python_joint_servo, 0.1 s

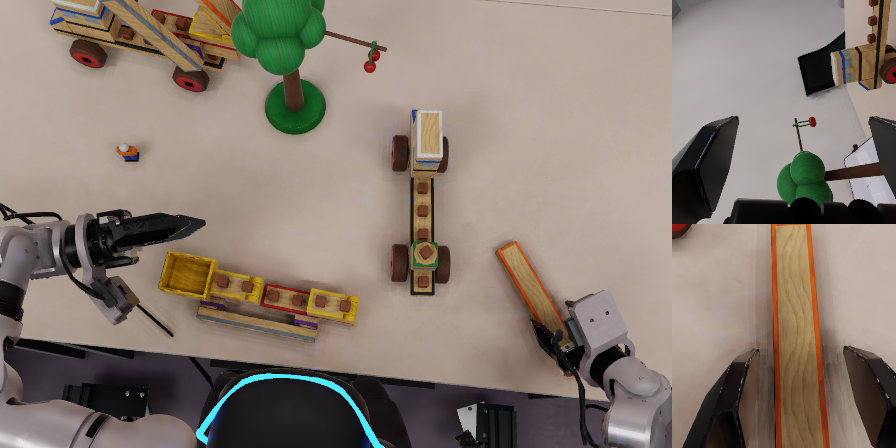R joints 17 -61 -22 -3 33 26 51, 220 -308 31, 61 37 -70, 51 -86 -1, 48. L joints -57 90 -58 16 63 -62 68, 257 151 197, 26 -97 0, 24 6 -97, 79. Camera 75 -31 917, 27 2 -96, 9 -100 0
right.servo_j([0.303, -1.072, -0.378, -0.048, 0.582, 0.460, 0.894])
right.gripper.move(0.048)
left.servo_j([-0.990, 1.573, -1.005, 0.287, 1.103, -1.075, 1.192])
left.gripper.move(0.079)

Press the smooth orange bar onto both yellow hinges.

right.servo_j([0.250, -1.054, -0.315, -0.020, 0.564, 0.456, 0.874])
right.gripper.move(0.049)
left.gripper.move(0.080)
